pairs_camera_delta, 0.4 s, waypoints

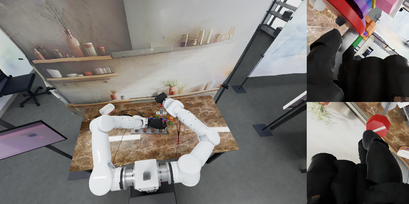R 59 6 1032, -28 48 83, 23 88 -43, 0, tips 23 -139 197, 22 -143 178, -24 -127 100, -12 -128 91, 9 -120 81. L 82 200 1102, 50 31 81, 86 -30 -42, 15, tips -17 131 201, -10 148 189, -28 125 101, -16 123 93, 2 118 87. Camera 1262, -2 -62 -79

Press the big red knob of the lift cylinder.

R: position x=+0 y=+4 z=+5 rotation rx=-0.1 ry=+0.1 rz=-0.1 thumb thumb_x=+0 thumb_y=+0 thumb_z=+0 index index_x=+0 index_y=+0 index_z=+0 | L: position x=-12 y=-3 z=-2 rotation rx=+0.1 ry=-0.1 rz=-0.1 grip=-15 thumb thumb_x=+0 thumb_y=+0 thumb_z=+0 middle middle_x=+0 middle_y=+0 middle_z=+0
